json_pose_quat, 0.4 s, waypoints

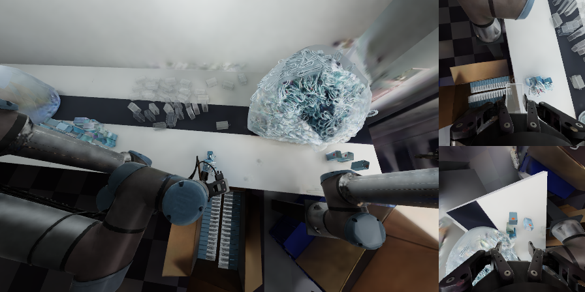R 259 -733 870, 22 61 -76, -94 34 -1, 67. L 75 113 873, 7 9 -99, 98 -18 5, 43. Camera 82 12 1432, 31 8 -95, 10 -99 -5
{"right": {"position": [0.259, -0.733, 0.870], "rotation": [0.283, -0.542, 0.767, 0.195], "gripper": 0.067}, "left": {"position": [0.075, 0.113, 0.873], "rotation": [0.012, -0.767, -0.640, -0.053], "gripper": 0.043}}

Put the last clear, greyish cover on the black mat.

{"left": {"position": [0.081, 0.127, 0.884], "rotation": [0.007, -0.765, -0.641, -0.055], "gripper": 0.003}}
